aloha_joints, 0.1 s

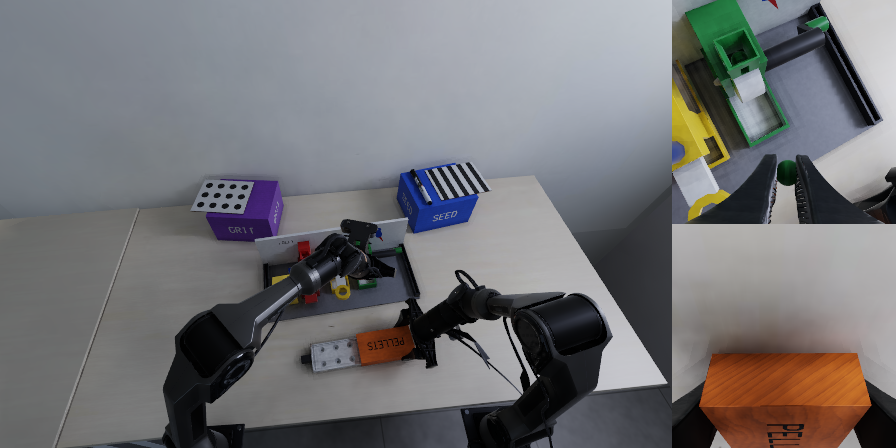R joints 13 100 -32 57 38 48, 207 -141 16, -5 50 -86, -100 -10 0, 72. L joints -48 113 -92 3 47 -27, 343 -57 158, 37 -30 -88, -40 -91 15, 12. Camera -77 17 874, 62 -1 -79, -6 -100 -3
[-0.835, 1.967, -1.607, 0.050, 0.813, -0.470, 0.12, 0.232, 1.747, -0.566, 0.995, 0.660, 0.835, 0.72]

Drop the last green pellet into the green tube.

[-0.730, 2.099, -1.788, -0.017, 0.759, -0.080, 0.08, 0.237, 1.740, -0.565, 1.004, 0.642, 0.872, 0.43]
